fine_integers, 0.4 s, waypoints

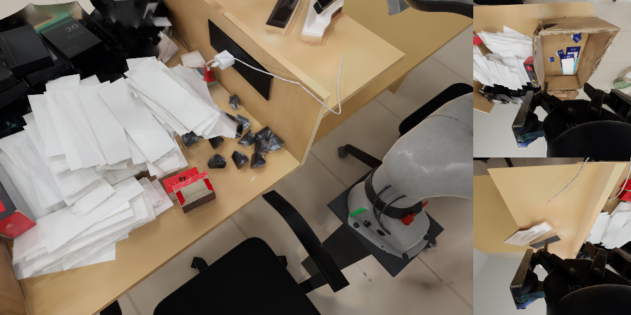R 350 -495 391, 47 1 -88, -2 100 0, 88. L 349 501 398, 47 -3 -88, -1 100 -4, 88. Camera -7 18 810, 38 -29 -88, -59 -80 1
35041,-49531,39146,-287,26567,132,8800,34903,50077,39805,-283,26553,-440,8761

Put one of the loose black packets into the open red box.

34254,-42846,39130,138,27304,59,4567,33856,44120,36902,-2355,27805,-1664,6808
